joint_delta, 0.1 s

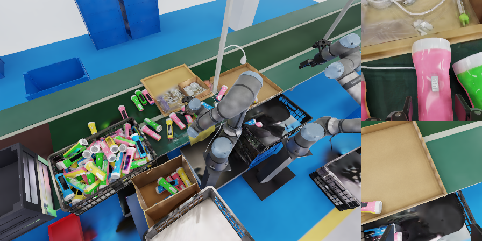R joints -72 -54 -111 -78 81 15, 378 -367 415, 47 -1 -88, 1 -100 2, 87. L joints -44 -92 -151 -5 73 33, 420 433 41, 46 6 -88, 15 -99 1, 52. Camera -461 643 1186, 58 -11 -81, -18 -98 0

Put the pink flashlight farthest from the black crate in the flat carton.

L493460504539503493501
